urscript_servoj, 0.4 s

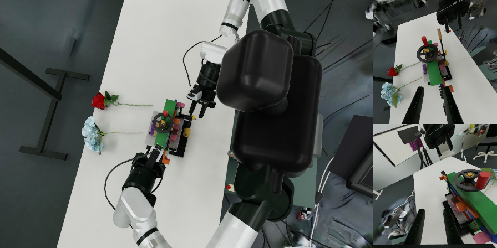R joints -47 -79 69 -137 115 -5 90, 212 -32 301, 15 89 -43, 92 -28 -28, 34. L joints -62 88 -56 -104 -45 -54 3, 333 175 335, -5 -72 -70, -96 22 -17, 36. Camera 198 234 1250, 5 -22 -97, -98 -22 0
servoj([-0.8158, -1.3867, 1.2114, -2.3929, 1.9992, -0.0860, 1.5623]) # right
rq_move(158) # right
servoj([-1.0900, 1.5341, -0.9751, -1.8226, -0.7925, -0.9478, 0.0588]) # left
rq_move(152) # left

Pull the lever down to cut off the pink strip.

servoj([-0.8832, -1.3331, 1.1377, -2.3805, 2.0666, -0.4946, 1.5793]) # right
rq_move(157) # right
rq_move(151) # left
